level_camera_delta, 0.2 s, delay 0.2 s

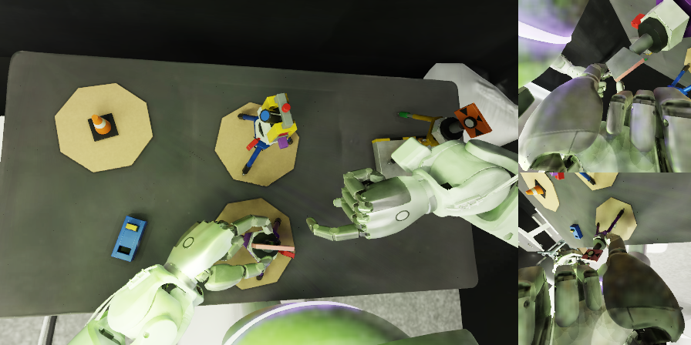R 231 573 40, -57 79 22, 79 47 38, 70, tips -60 -49 202, -59 -133 201, -29 -73 101, -9 -77 96, 11 -85 87. L 129 607 -29, 92 40 -1, -2 7 100, 36, tips -47 74 196, -47 120 196, -23 80 98, -2 81 92, 15 86 84. Camera 857, 19 97 16, 98 -19 0

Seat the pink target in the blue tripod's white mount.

R528507479508486494499t500500500i500500500 L500500500500500500501r500500500
